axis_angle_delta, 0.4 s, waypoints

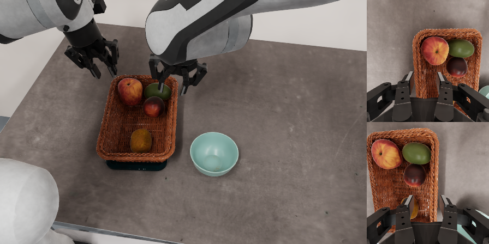R 422 115 163, 0 20 -98, 14 -97 -20, 43. L 448 299 165, 5 -21 -98, 9 -97 21, 37. Camera -113 -1 713, 61 10 -78, 17 -99 0

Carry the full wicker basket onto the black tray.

right position: -0.9 0.1 0.1; rotation: 0.11 0.93 -0.36 1.8; gripper: 4.3
left position: -1.3 0.2 -0.2; rotation: 0.03 0.69 0.72 2.0; gripper: 3.7
